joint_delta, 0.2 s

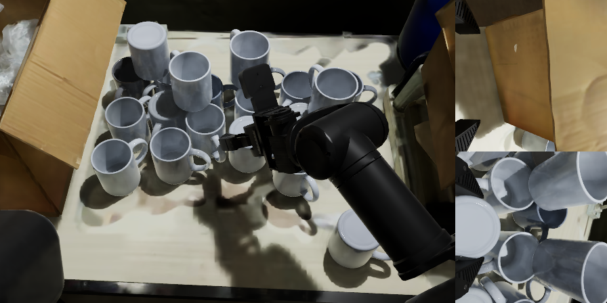R joints -28 -54 28 -110 -77 59 -21, 540 -231 85, 57 25 -78, 40 -92 0, 81. L joints 61 9 49 -155 30 38 -33, 265 336 137, 78 -24 -58, -28 -96 3, 108. Camera -2 -200 862, 54 1 -84, 1 -100 -1

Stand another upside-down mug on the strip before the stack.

R470488474480465542501489
